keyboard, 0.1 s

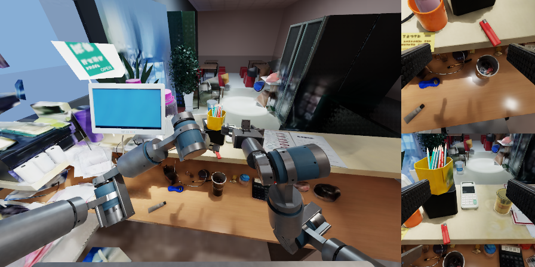R 166 307 513, 14 30 95, 99 0 -15, 93. L 17 445 518, 18 78 60, 96 -1 -27, 92. Base. Camera 839, 0 56 83, 100 1 0

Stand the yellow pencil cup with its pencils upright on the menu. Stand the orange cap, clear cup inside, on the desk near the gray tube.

B 5 1 0.1
